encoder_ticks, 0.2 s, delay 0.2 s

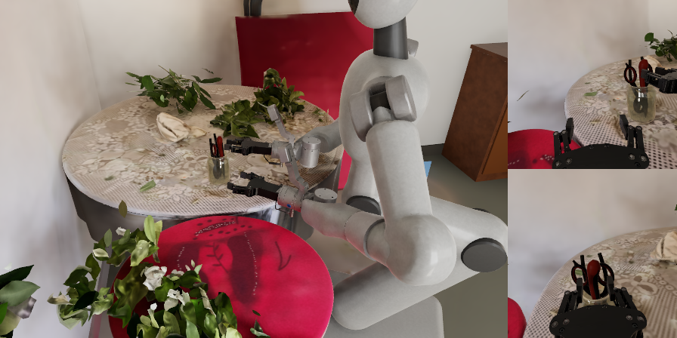R joints 12 25 -67 -105 23 -11 -54, 438 14 140, 97 22 5, 23 -97 -12, 36. L joints 27 46 39 -120 -8 -18 45, 350 167 116, 99 -14 2, -13 -98 -12, 70. Camera -2 1017 732, 29 -80 -53, -94 -34 0
2189,2329,1284,852,2308,1925,1434,36,2351,2577,2491,688,1959,1847,2557,70

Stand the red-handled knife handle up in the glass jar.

2114,2377,1272,746,2250,1953,1398,36,2351,2577,2491,688,1959,1847,2557,71
